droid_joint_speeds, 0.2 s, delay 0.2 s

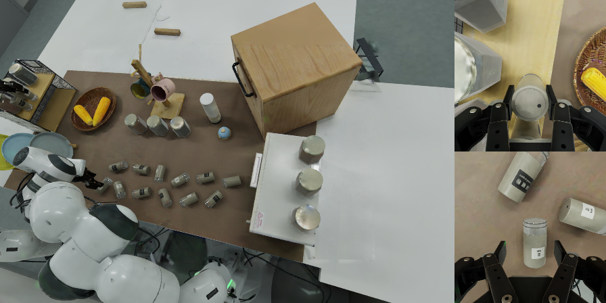R joints 45 31 20 -91 -10 120 99, 312 235 68, 0 0 -100, -52 -86 1, 68. L joints 10 27 24 -79 -21 117 31, 661 735 221, 27 4 -96, 14 -99 0, 41. Camera 246 -572 936, 31 23 -92, 20 -96 -17

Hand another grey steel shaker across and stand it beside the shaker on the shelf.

[-0.01, 0.00, 0.01, -0.01, 0.00, 0.01, 0.00, 0.23, 0.00, -0.02, -0.01, -0.03, 0.00, 0.01, 0.00, 0.99]
